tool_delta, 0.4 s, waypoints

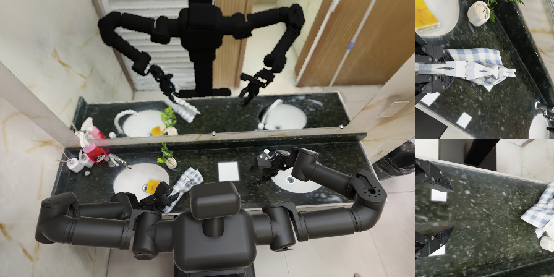R 224 1147 413, -49 87 -4, -8 -1 100, 67. L -185 1183 336, 47 73 50, 73 0 -69, 17. Camera 1272, -1 87 49, 100 1 0

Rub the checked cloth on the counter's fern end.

R500500500500500500501 L401448413537494457483
